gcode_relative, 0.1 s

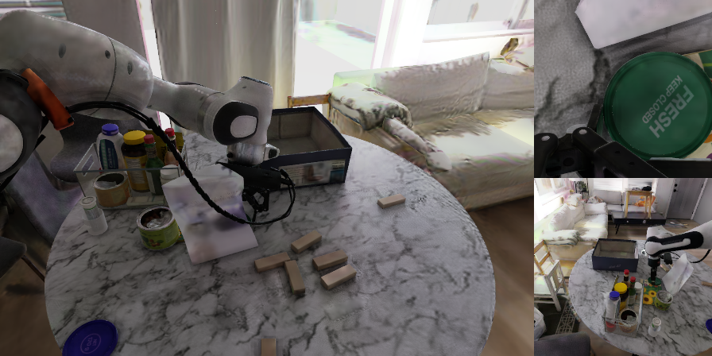R 702 -85 9, -25 1 -97, -57 81 16, 88. Camera 242 -517 571, 67 48 -57, 59 -81 1

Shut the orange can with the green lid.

G91 G1 X0.0 Y0.0 Z0.0 A0.0 B0.0 C0.0 S87.8
